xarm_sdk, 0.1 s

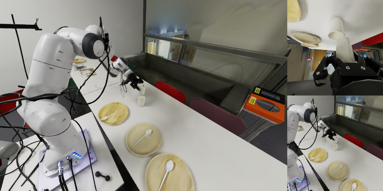R 606 145 170, 26 -79 -56, 94 33 -3, 70. Camera 152 -455 681, 49 62 -62, 80 -60 2
arm.set_servo_cartesian([606.0, 144.7, 170.3, -177.3, 56.2, 111.3])
arm.set_gripper_position(671)

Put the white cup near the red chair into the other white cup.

arm.set_servo_cartesian([589.4, 130.1, 171.4, -179.9, 55.8, 108.1])
arm.set_gripper_position(678)
